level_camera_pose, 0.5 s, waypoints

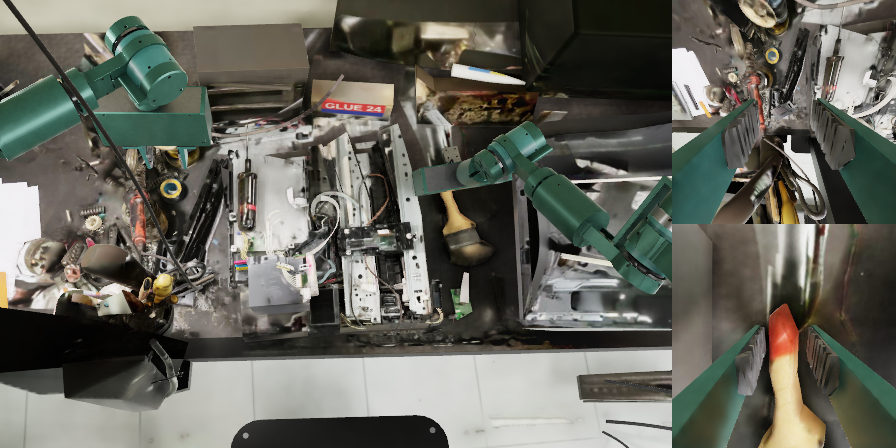R 204 1309 566, -7 94 33, 98 2 17, 36. L -257 1051 493, -5 100 -5, 100 5 2, 44. Camera 1331, 0 94 34, 100 0 0
R551827392493594533598502517036 L436763373495600495600505502044

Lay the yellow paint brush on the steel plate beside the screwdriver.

R551827392494594533599502513036 L436764373494600495600506501044
